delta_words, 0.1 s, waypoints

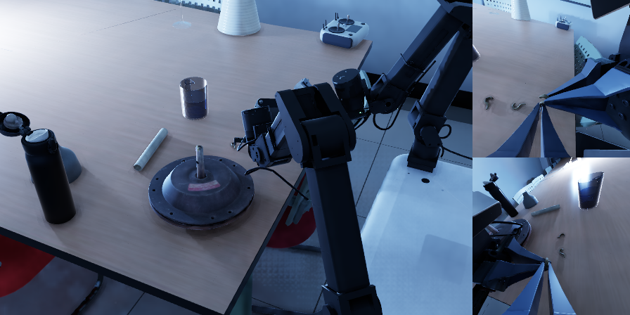R 120 650 992, -92 39 9, 24 35 91, 5. L 98 669 982, 24 42 88, 97 -8 -22, 4. Camera 734, 0 60 80, 100 0 0

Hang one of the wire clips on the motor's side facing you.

R tipaway 0 close 5 L right 1 tipaway 0 open 15
